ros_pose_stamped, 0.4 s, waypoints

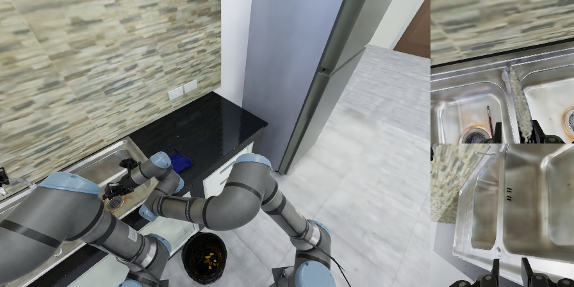R 374 468 121, -23 86 -45, 33 -36 -87, 26. L 417 868 224, 29 16 -94, 48 -88 0, 34. Camera -53 5 872, 68 -3 -73, -8 -100 -3
right_pose: {position: {x: 0.3736, y: 0.4680, z: 0.1214}, orientation: {x: -0.826, y: -0.207, z: 0.009, w: 0.525}}
right_gripper: {position: 0.0264}
left_pose: {position: {x: 0.4167, y: 0.8682, z: 0.2240}, orientation: {x: -0.954, y: -0.246, z: -0.165, w: 0.044}}
left_gripper: {position: 0.0345}

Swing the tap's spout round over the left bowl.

right_gripper: {position: 0.0262}
left_pose: {position: {x: 0.4069, y: 0.8926, z: 0.2230}, orientation: {x: -0.976, y: -0.138, z: -0.169, w: 0.025}}
